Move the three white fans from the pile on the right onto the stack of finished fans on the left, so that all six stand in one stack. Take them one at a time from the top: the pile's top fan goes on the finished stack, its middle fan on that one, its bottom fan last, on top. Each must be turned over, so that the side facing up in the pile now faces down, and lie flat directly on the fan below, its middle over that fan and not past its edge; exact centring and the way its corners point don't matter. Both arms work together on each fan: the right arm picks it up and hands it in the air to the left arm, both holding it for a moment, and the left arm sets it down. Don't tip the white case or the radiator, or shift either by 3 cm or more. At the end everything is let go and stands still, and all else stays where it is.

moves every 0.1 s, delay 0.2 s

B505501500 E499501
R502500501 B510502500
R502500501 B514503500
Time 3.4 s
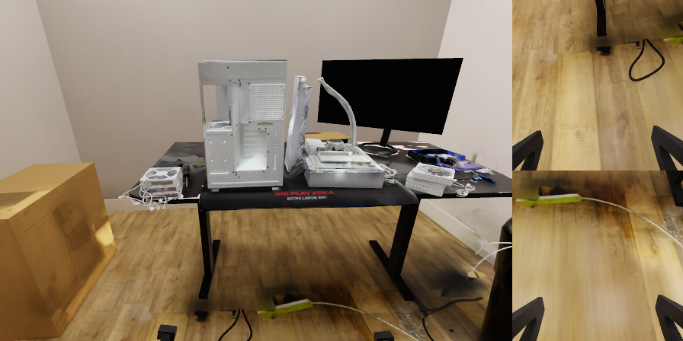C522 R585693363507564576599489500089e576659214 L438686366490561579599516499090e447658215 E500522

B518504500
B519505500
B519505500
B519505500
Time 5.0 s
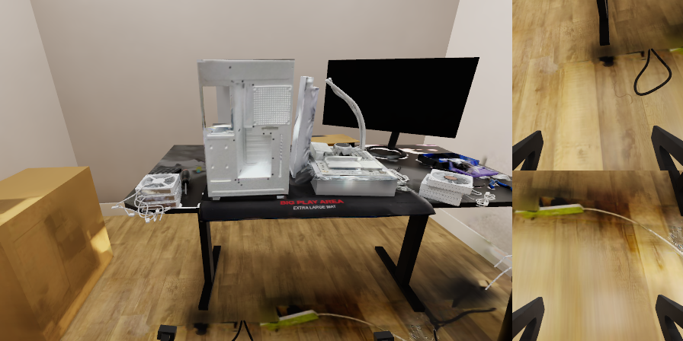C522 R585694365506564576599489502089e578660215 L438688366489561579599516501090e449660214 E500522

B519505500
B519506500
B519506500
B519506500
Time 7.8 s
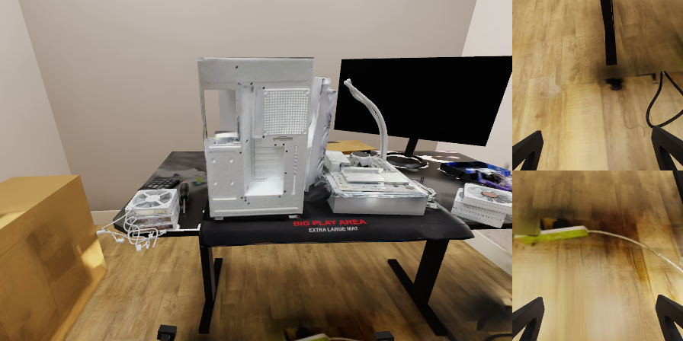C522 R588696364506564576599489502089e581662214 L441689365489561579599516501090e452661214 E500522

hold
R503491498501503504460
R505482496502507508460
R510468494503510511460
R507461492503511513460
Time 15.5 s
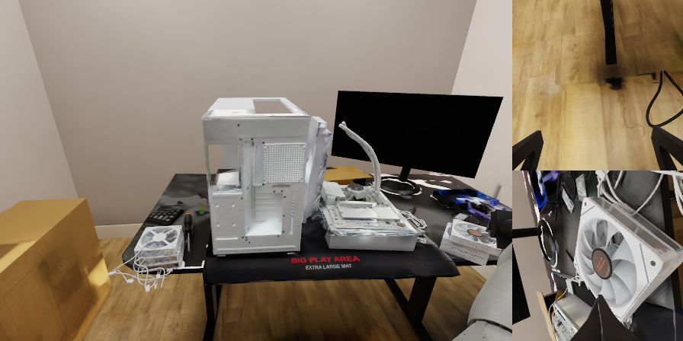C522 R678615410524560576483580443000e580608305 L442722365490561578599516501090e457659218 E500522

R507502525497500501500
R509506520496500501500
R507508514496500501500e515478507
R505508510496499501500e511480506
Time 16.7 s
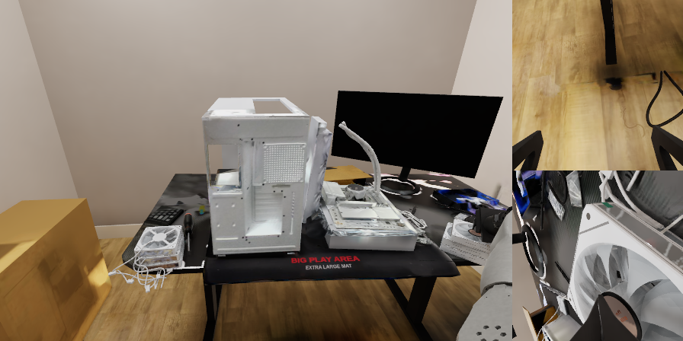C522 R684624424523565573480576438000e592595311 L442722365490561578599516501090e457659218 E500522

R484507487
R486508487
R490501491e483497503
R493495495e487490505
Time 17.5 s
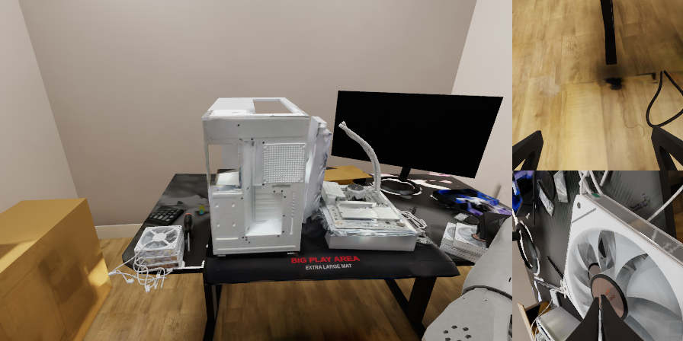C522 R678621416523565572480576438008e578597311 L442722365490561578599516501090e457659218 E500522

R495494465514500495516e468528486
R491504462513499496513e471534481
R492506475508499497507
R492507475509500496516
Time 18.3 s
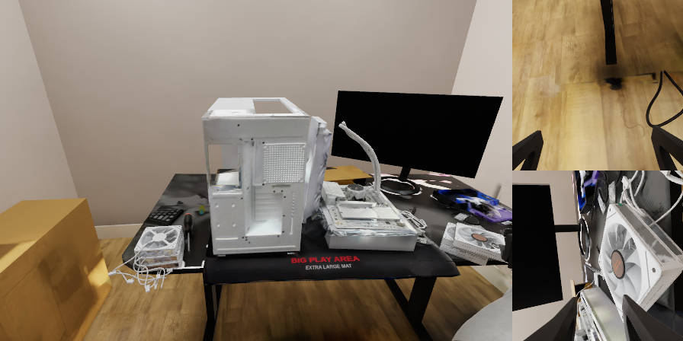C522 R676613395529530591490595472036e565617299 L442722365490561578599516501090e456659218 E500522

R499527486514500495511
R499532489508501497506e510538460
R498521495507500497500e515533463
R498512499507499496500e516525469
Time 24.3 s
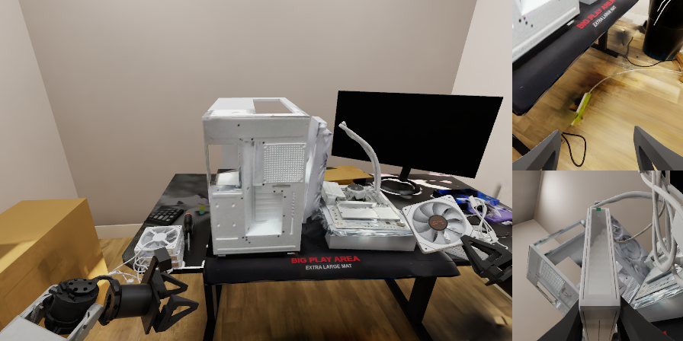C522 R626595376451463579540571558025e617648236 L469616353575547547554498416060e397632233 E500522

R468493484508490491490 L521478500501507498500
R470494486507491492490 L521481499501507498500e495487518
R472494487507492492490 L522480500501507498500e495486520
R470493486508491491490 L522481500501507499500
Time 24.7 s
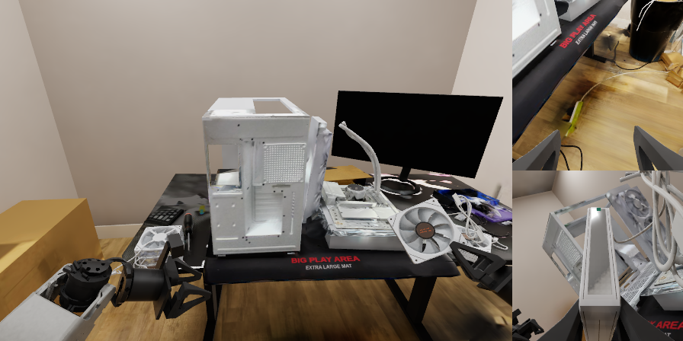C522 R614595370437463568540560569025e622646232 L478608353580545539545499410060e397629241 E500522

R471493487507491492490 L519482502501506499500
R471493488507491492490 L523483501501507498500
R469493488508491492490 L528486500501508498500e504491523
R472492489508491492490 L526487500500507498500e502490520
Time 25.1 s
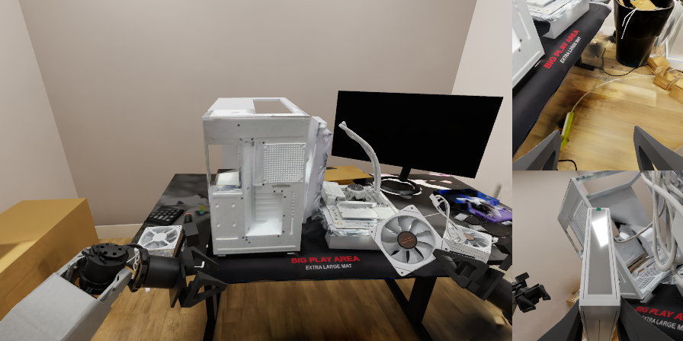C522 R601595364424467555537548580025e627644232 L488601353585542531534499406060e397626250 E500522

R471490490508491492490 L523485501501506498500
R469491490508491491490 L524485503502507498500
R471491491508492493490 L526488501501507498500
R470490492508491493490 L529491499501507498500
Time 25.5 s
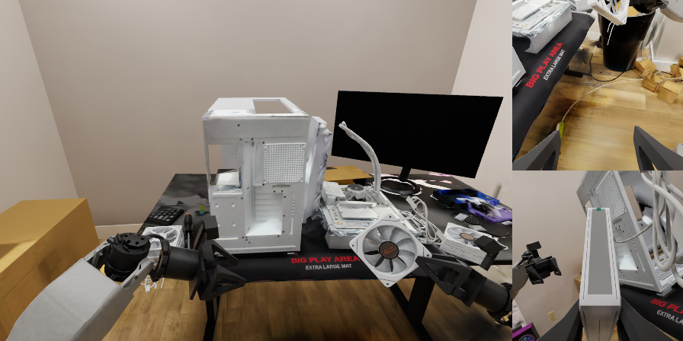C522 R588596361413473542532536588025e631641234 L499598353589540522525499403060e400624258 E500522

R467492493508490492490 L529491500501508498500e510493521
R470491493507491492490 L525492501501507498500e508491519
R471490494508491492490 L525491501501507498500
R470490494509491492490 L527490501501507497500
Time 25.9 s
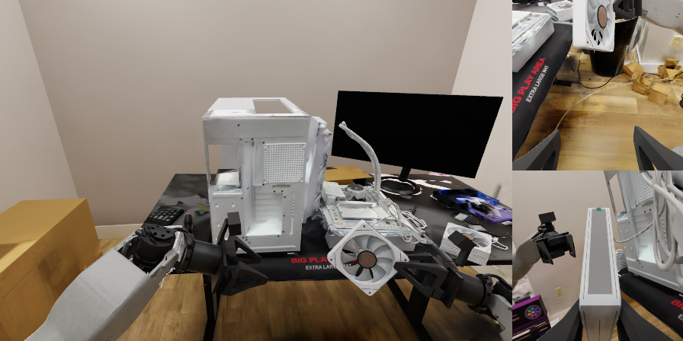C522 R576597358407480530524526593025e633638238 L509597352591538514515499401060e405624264 E500522

R471490496508491493490 L528495500500507498500
R475490497507492494490 L525496499501506498500
R480490498507493494490e498493519 L519496501501505499500
R484492499506494495490 L516496501501504499500e506494511
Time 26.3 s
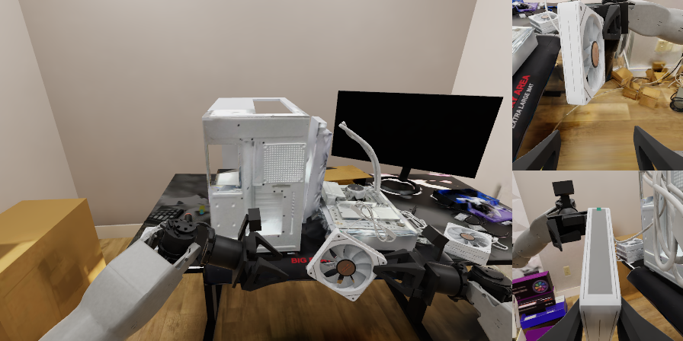C522 R564597355402489516514515598025e635635245 L520596352593535505505499400060e410623271 E500522

R487491499504495497490 L513495501501503499500e504494509
R490492499503496498490 L508496500
R492494499503496498490 L506497500
R493495499504496498490 L507499500
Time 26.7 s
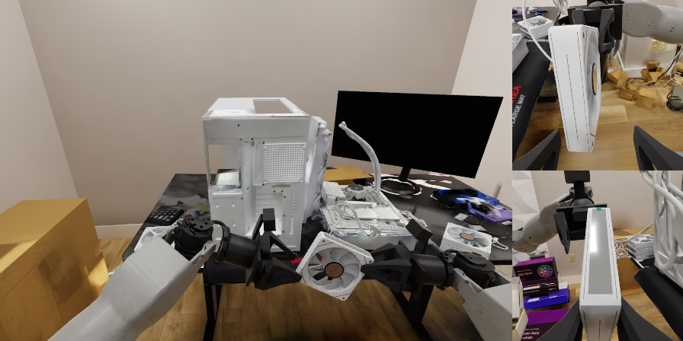C522 R556595354400497507507508600025e634633251 L526595353594535500500500400060e413622275 E500522

R494493500504497498490 L507498500
R494493500503497497490 L507499500
R493494499503496497490 L507499500
R494493499503496498490 L506499500
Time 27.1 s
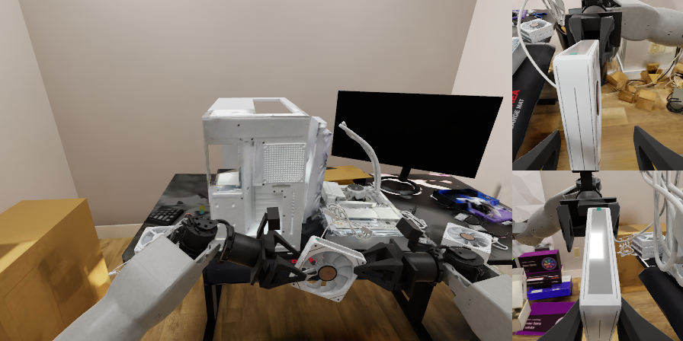C522 R554596355400501503503504600025e634632254 L528595352594534500500500400060e415622276 E500522

R498493500 L503499500e498495502
R500494500 Le496494502
R501495499 L499498500
R501495499 L497498501
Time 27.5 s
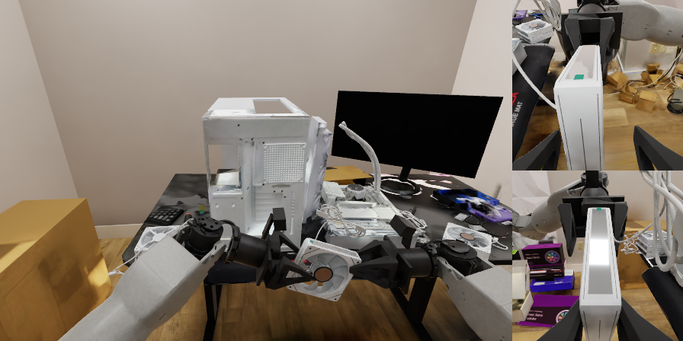C522 R552595354400504499499502600025e634630257 L531596352594534499499500400060e416622277 E500522

R501495499 L498498501
R500496500 L498499500
R500497500
R500497500
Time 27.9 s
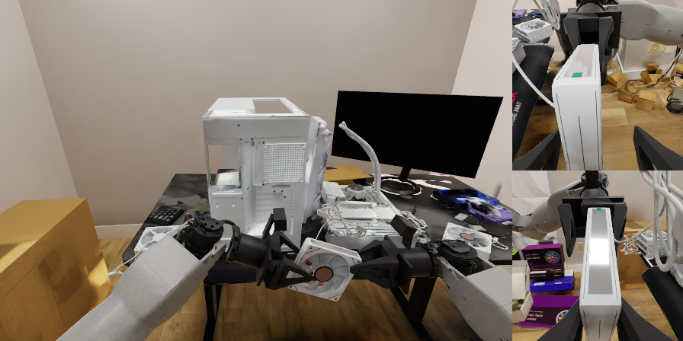C522 R552595354400503499499502600025e634630257 L531595352594534500500500400060e415622277 E500522

R500497500
R500498500
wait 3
L501499505500500500470
L502500509500500500470
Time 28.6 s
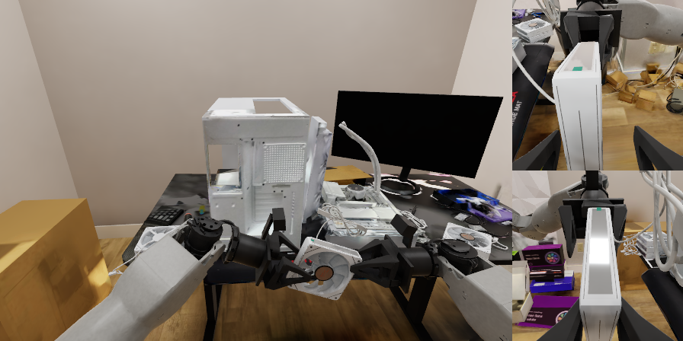C522 R552595355400503499499502600025e634630257 L530595352594534500500500400060e415622277 E500522

L502498508500500500460
L503497502500501500471
L503498500500501499476
L502498500500500499476
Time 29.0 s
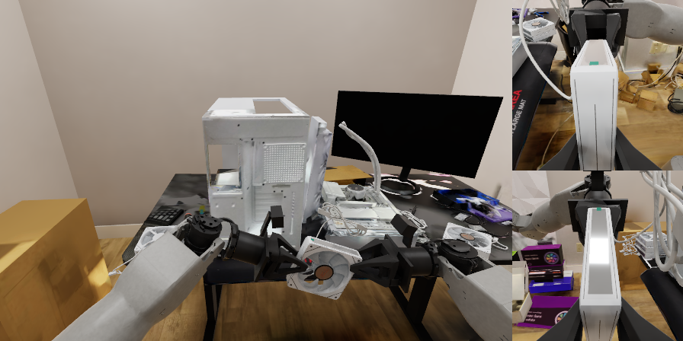C522 R552595355400503500500501600025e634630257 L530595355594534500500500400026e416621278 E500522

L502498500500500500476
R499499498 L503499499
L502498499
L502498499
hold
R500500499500500500536
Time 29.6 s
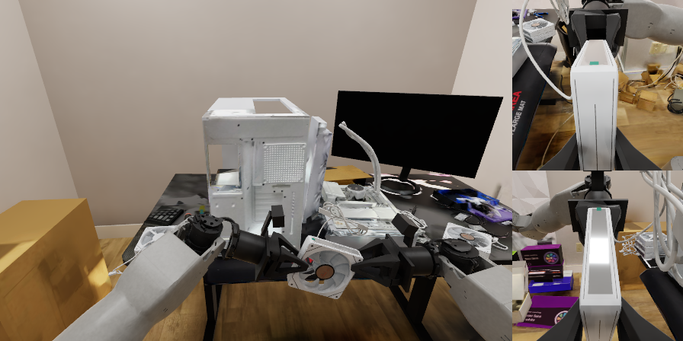C522 R553595355400503500500501600025e634630257 L530595355594534500500499400025e416621279 E500522

R500499499500500500536
R499500500500500500530
R501501504500502499510 L499498500
R501501503 L499497500
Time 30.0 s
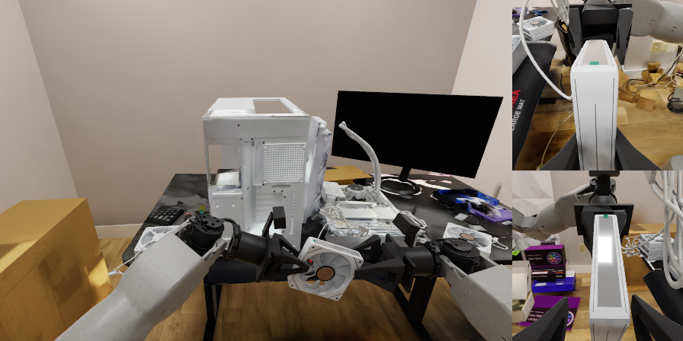C522 R552594353400503498498501600058e634630257 L531597355594535500500499400025e416621279 E500522

R501501502 L499497500
L499497500
R507499501 L494497500
R513499501 L488498500
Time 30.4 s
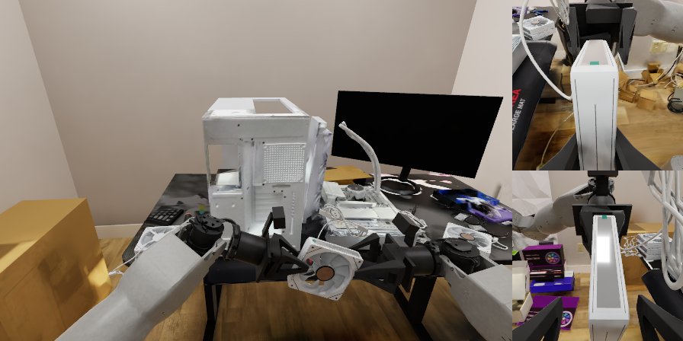C522 R552594354400503499499501600059e634630257 L530596355594535500500499400025e416621278 E500522

R522498501497504503500 L479498500504498502490
R529500502493508505500 L472500501507495505490
R534504501489512507500 L466501501509493507490
R535507499488513508500 L464501502510492508490
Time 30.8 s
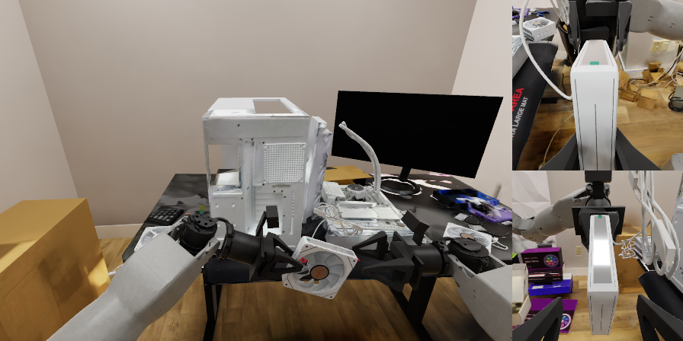C522 R558592355400500502502502600059e636630254 L526595355593536502501502400025e413620277 E500522

R521507497492507505500 L475501501506495506490
R520507498492507505500 L475502500506495506490
R528502501490511507500 L471501500509493507490
R524500500493509505500 L476501499507495505490
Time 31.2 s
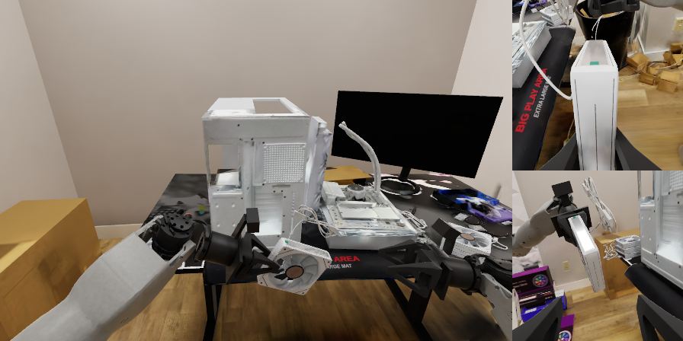C522 R571594356402492518517517597059e638633244 L514596355589543514510513401025e402617271 E500522

R521509499491508505500 L472503501507494506490
R527507501489510507500 L471504500508493507490
R522502499493508506500 L477502499506495506490
R521507500492508505500e490510484 L473502501507494506490
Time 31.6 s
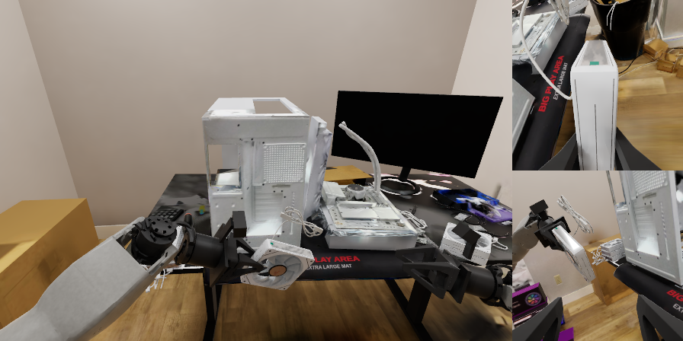C522 R584593357408486536530531590059e637636236 L504596355583548528517526405025e394613264 E500522

R527505501490510508500 L470502501510493507490
R522500501493508507500 L476501499507495506490
R520507501492508506486 L473505500506495507490
R526506502490511507486e496504483 L470504501508493507490
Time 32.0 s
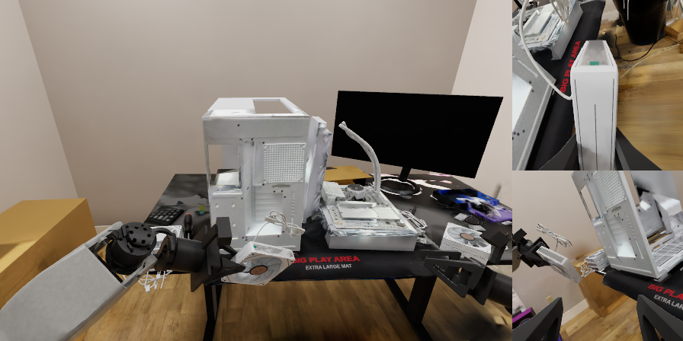C522 R595594358415483549538543582059e634640230 L493596354577551539521537409025e387609257 E500522

R522502501493508506493e503499485 L476501500507495505490
R521508501492507505486 L473504501507494507490
R529507504490510507486 L470504501509493508490
R524502503494509505492 L476502499507495506490
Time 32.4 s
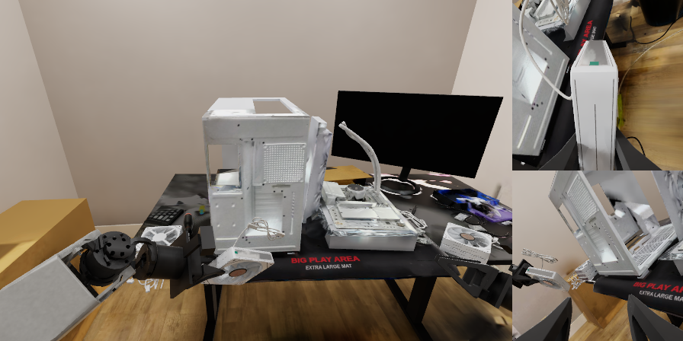C522 R602597359422483560543555572041e633641225 L485597355571552548525545414025e381605250 E500522

R520505502493508506485e505497487 L473505500506494506490
R525507504490510508485e507495486 L470506501508493507490
R522506502492508504493 L477502500507495506490
R524503503493508505486 L473506501506495507490
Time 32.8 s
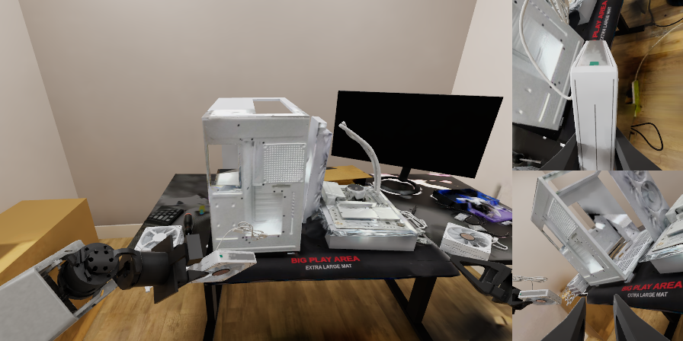C522 R613598362433483572546567558018e631643222 L476598355563551559528556422025e375601243 E500522

R527505507491510508486e504496493 L470505503509494507490
R520504505494508506500e512491491 L476502502507495507490
R522505505493508504500 L473507502506494508490
R531507508490511506500 L471504504509493507490
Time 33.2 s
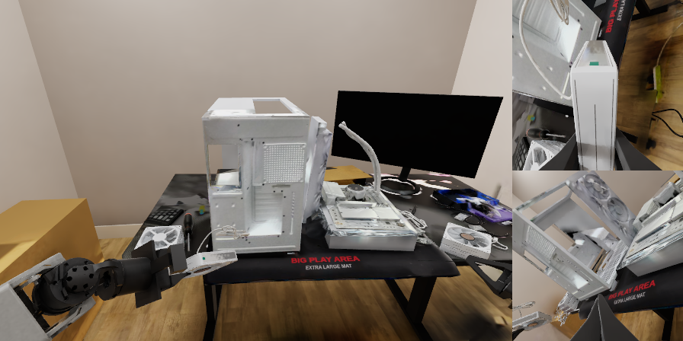C522 R624600364446487583547577543000e632643219 L464600356552550569528566431025e369593234 E500522

R522503506494508505500e505495497 L476503503507495506490
R518504507494507506500e508493498 L475508503506495507490
R527507511490511506500 L471505507509494508490
R525502508493509504500 L476502506507495507490
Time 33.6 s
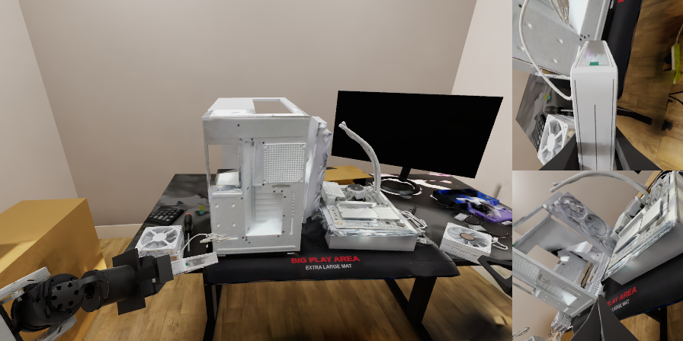C522 R632603367456494590545585528000e633641218 L456602357543546577529574439025e366586229 E500522

R521503509494508506500 L476506507506495507490
R525506513492511508500e500498510 L472504512510493507490
R521504511494509506500e502497507 L478504509507495506490
R521504512494508505500 L478506512506495506490e502506498
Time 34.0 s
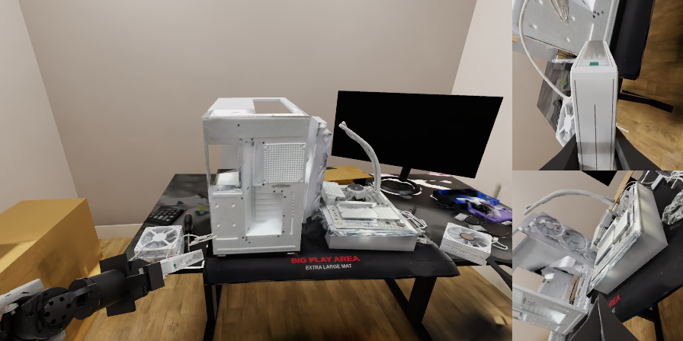C522 R644606371472503596541591509000e634641220 L446602360533539586526583452025e364583226 E500522

R526505516491511507500 L475504519509493508490e505514500
R520502513494509505500 L482501515508494505490
R518500515495508506500 L485503517506494505490
R523506520492511508500 L482501524510493507490
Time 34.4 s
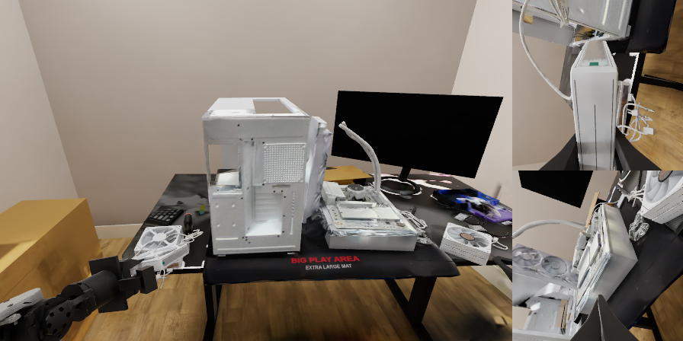C522 R653609376483511598535593495000e634640225 L438606365524536590522589459025e365585225 E500522

R517507515493509506500 L488495520509495505490
R515501517494508506500 L490496522508494504490
R519505522492511507500 L489496528510493507490
R515502519494509505500e492497527 L493493524509495505490
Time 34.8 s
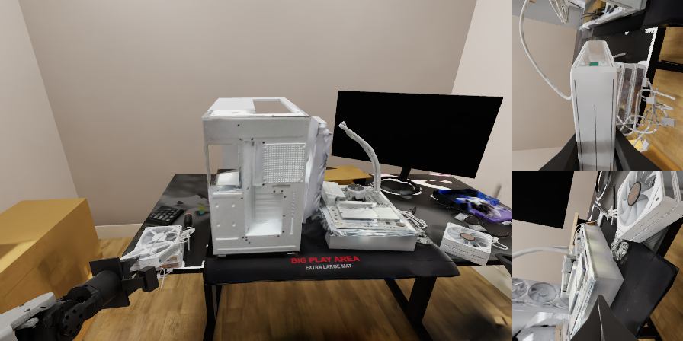C522 R660612382494521598526595481000e633640233 L433609371515530594518593468025e368593228 E500522

R512499520495508506500e491496529 L495494524508495504490
R514504522493510507500 L493493525509494507490
R514505520494509506500 L495491524509494505490
R509499518495507505500 L497493520508495504490
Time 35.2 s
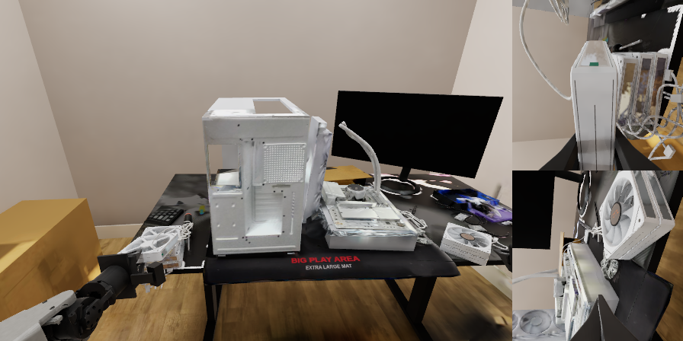C522 R668616391507534594513593466000e630639244 L430609382504519598511597480025e373601234 E500522

R508500515494508505500 L498492517508496505490
R507500514495507504500 L498492516507496505490
R504499513497505504500e503490514 L498492513506496504490
R504501508497504503500e507491507 L499492509505497503490
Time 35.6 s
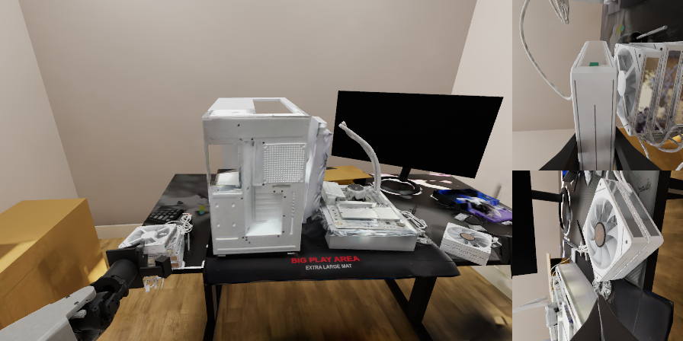C522 R671617396514540590504591459000e629636252 L429610388499513599507599487025e377607238 E500522

R504500506497504502500 L499492508505497503490
R507497505497505502500 L498493508506497503490
R505498507497505503500 L499493508506497503490
R502497508497504503500e507489508 L499494508505497504490
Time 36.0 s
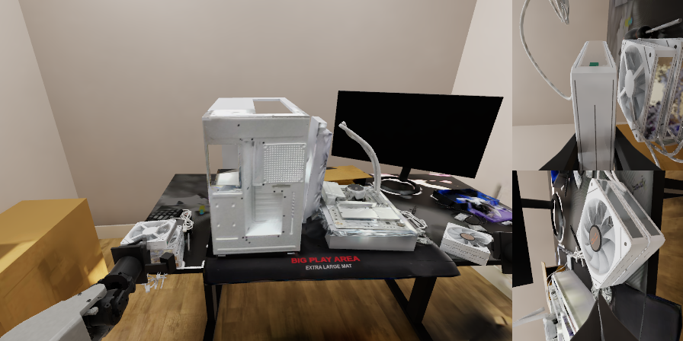C522 R672619400518546587497588454000e629634257 L428609392494507600504600493025e380610242 E500522

R503499507497504503500e510488505 L499493507505497504490
R504499503 L499492504504498502490e507507503
R507496499 L499493502503499501490e504505500
R503496499 L500495500
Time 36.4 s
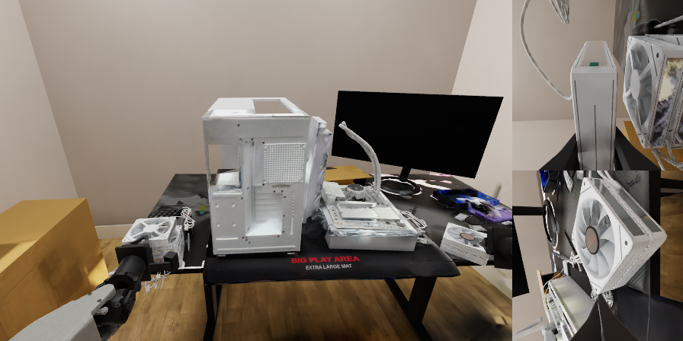C522 R671620403519550584492587450000e630631260 L428609394491504600502600496025e382612244 E500522

R501498500 L500497500
L499496500
L499496500
R500498500 L499496500
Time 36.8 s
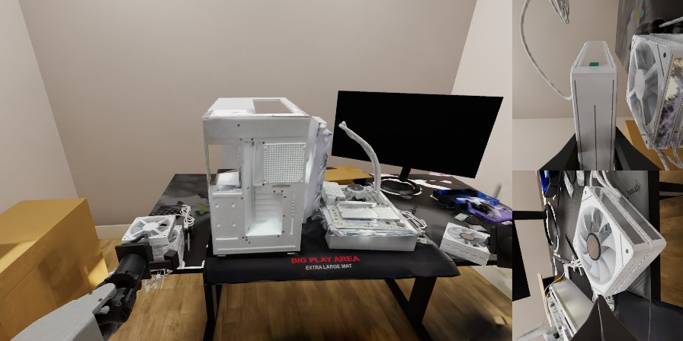C522 R672619402520550584491587451000e631631260 L428609395490503599502600497025e383613244 E500522

R500498500 L500497500
hold
hold
hold
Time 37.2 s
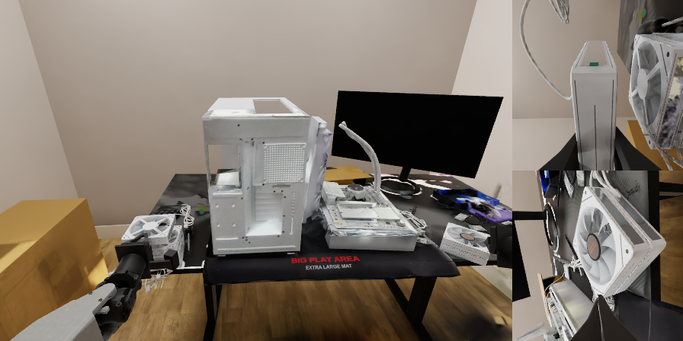C522 R672619402520550584491586451000e631630260 L428608395490502600501600498025e384614244 E500522

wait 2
R505500514498501500500 L501508505
R509501528496501501500 L501517509500501500490
R508497524497501502500 L503515508
R509493524498502502500 L503517508
R510498529496502502500e502472531 L503518510
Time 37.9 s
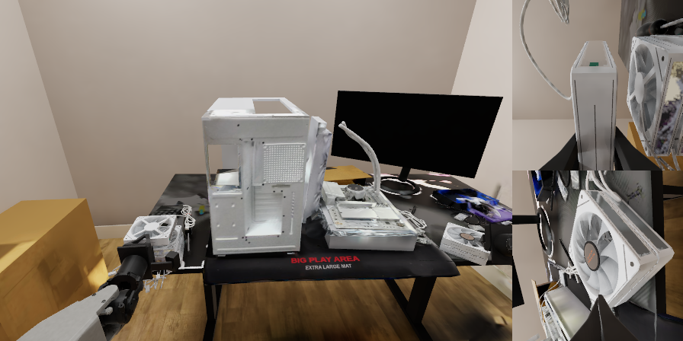C522 R674621410521554581489584447000e631625268 L428613397491502600500600498025e386616245 E500522

R510506532494502503500e500468535 L503517507
R511501530495502503500 L503518503
R511500526496503503500 L502513500
R507503523495502502500 L501509500
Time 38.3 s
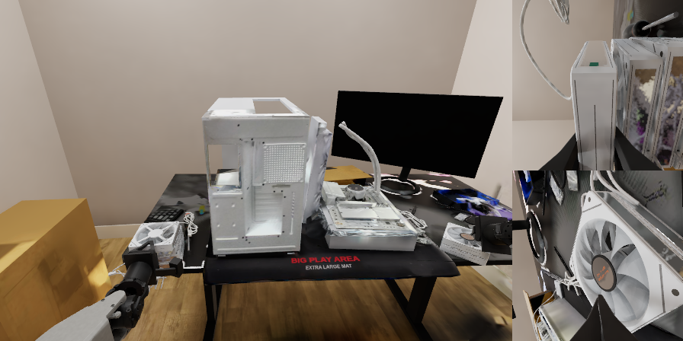C522 R677624419522560577486580441000e630617278 L429619399491501600501600499025e388618246 E500522

R503505518495501502500 L501508500499501500526
R500507515496501502500 L502507499498501500526
R498509509 L501507499498501500522
R498513503 L500507499498500499505
